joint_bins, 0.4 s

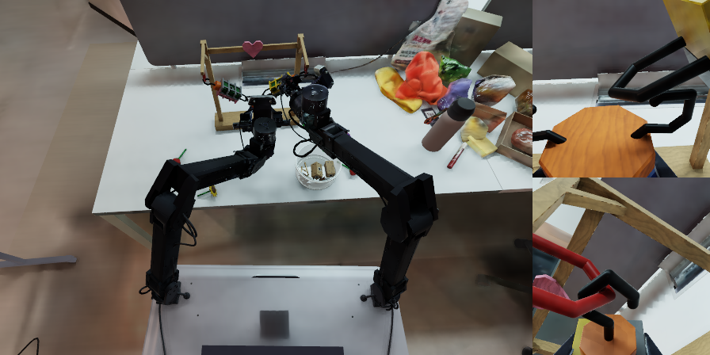R joints 28 107 88 13 12 63, 538 -38 295, 94 31 -13, 4 -48 -88, 38. L joints -38 118 80 32 -42 -4, 526 46 201, 99 8 -12, 8 -100 -1, 52. Camera -95 13 865, 48 2 -87, 1 -100 -1

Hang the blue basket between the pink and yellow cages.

128 128 129 124 130 117 0 128 129 129 126 126 128 31
